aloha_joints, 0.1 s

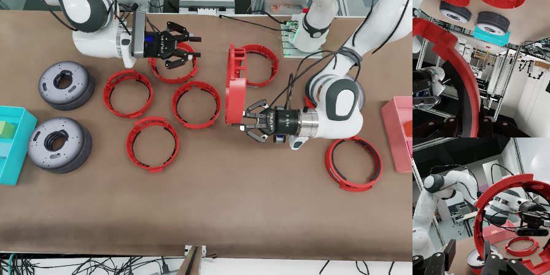R joints 56 -7 -17 -135 116 123 -117, 387 -7 447, 3 100 -1, 94 -4 -34, 41. L joints 26 33 -48 -106 -82 117 -68, 592 113 376, -3 -100 -2, 95 -2 -30, 21. Camera 881 24 1056, -33 0 -95, -1 100 0
[0.462, 0.568, -0.840, -1.850, -1.435, 2.050, -1.180, 0.24, 0.972, -0.121, -0.300, -2.349, 2.029, 2.145, -2.048, 0.47]

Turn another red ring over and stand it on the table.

[0.493, 0.547, -0.871, -1.887, -1.473, 2.042, -1.167, 0.00, 0.975, -0.116, -0.299, -2.337, 2.027, 2.135, -2.038, 0.48]
